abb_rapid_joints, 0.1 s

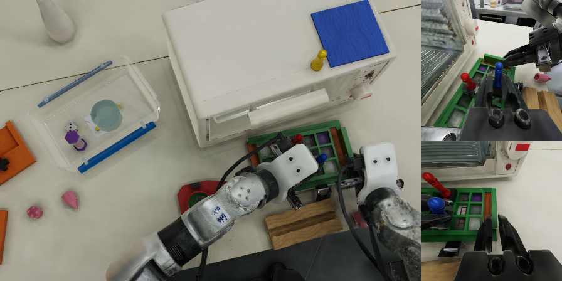R joints 9 -62 -3 -23 73 26 -20, 264 -258 27, 78 0 -63, 0 -100 0, 9. L joints -62 6 -55 16 -37 28 -7, 270 -191 54, 25 -87 -41, -96 -28 1, 10. Camera 142 16 819, 25 -5 -97, -21 -98 0
T_ROB_R: MoveAbsJ [8.8,-62.2,-3.0,-22.8,73.4,26.3,-19.5], vmax, fine, tool0;
T_ROB_R: g_MoveTo 8.5;
T_ROB_L: MoveAbsJ [-61.6,5.9,-55.5,15.9,-36.5,28.2,-7.0], vmax, fine, tool0;
T_ROB_L: g_MoveTo 10.4;

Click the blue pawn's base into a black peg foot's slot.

T_ROB_R: g_MoveTo 0.0;
T_ROB_L: MoveAbsJ [-61.7,5.6,-55.9,15.6,-35.9,27.4,-7.3], vmax, fine, tool0;
T_ROB_L: g_MoveTo 0.0;
